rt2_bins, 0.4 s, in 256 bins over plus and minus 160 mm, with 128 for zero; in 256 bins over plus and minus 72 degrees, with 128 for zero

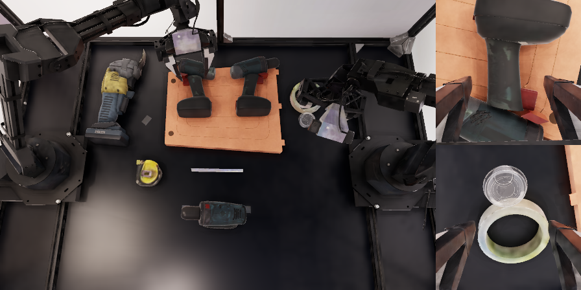R 151 -257 104, 7 8 -99, 26 96 10, 60. L 243 67 116, -48 -11 -87, -24 97 1, 60. Camera -147 -15 819, 27 2 -96, 2 -100 -1

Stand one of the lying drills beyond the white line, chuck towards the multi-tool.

0 128 128 128 128 128 128 0 120 125 97 128 128 128 0
